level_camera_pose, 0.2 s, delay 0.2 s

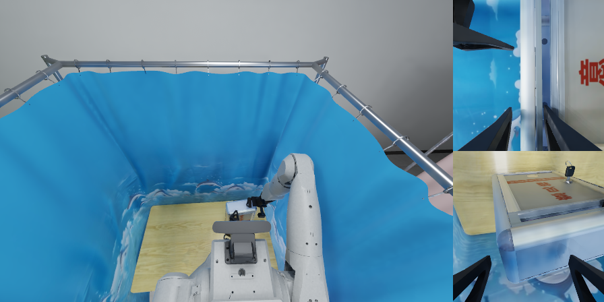R 226 1145 567, -32 93 18, -94 -29 -15, 89. L 104 1162 512, 25 0 97, 0 100 0, 37. Camera 1440, 2 72 69, 100 -3 0
R556786392468593518406471485089 L526790378525500597500600500037

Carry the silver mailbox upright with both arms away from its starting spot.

R552786391468593518406471484089 L527791379525501597499600500000
